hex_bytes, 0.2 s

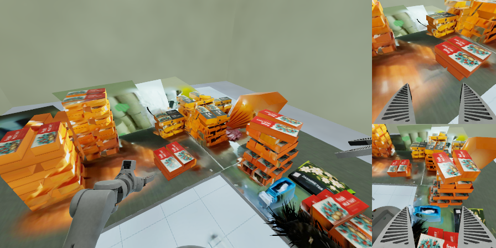R 601 366 440, -37 72 59, 85 0 53, 119. L -234 619 526, 0 66 75, 100 1 -1, 119. Base. Camera 781, 0 50 86, 100 0 0

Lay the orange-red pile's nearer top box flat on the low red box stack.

80080080080080080002180080080080080080002486C7CD83E
